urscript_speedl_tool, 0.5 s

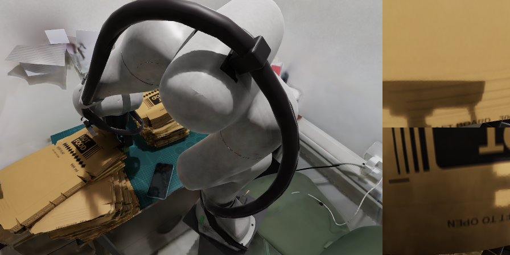R -279 632 514, -14 98 -15, -69 2 73, 91. L -592 644 259, 16 97 16, 69 1 -72, 91. Camera 795, 0 72 69, 100 0 0

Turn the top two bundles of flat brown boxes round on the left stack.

speedl(in_tool([0.000, -0.005, 0.000, 0.00, -0.01, 0.04]), a=5) # right
rq_move(0) # right
speedl(in_tool([0.000, -0.008, 0.001, -0.02, 0.01, 0.04]), a=5) # left
rq_move(0) # left
